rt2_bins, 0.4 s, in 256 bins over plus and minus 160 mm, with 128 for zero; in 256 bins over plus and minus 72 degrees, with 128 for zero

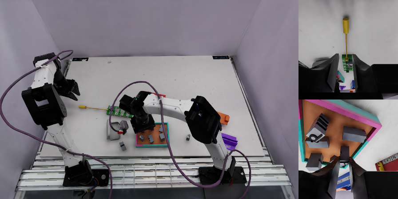R 223 15 63, 1 1 -100, 93 36 1, 19. L 382 400 116, 1 0 -100, 98 -19 0, 30. Camera -172 7 881, 56 1 -83, -2 -100 -2

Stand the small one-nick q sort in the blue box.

0 133 118 155 128 128 124 255 128 128 128 128 128 128 163
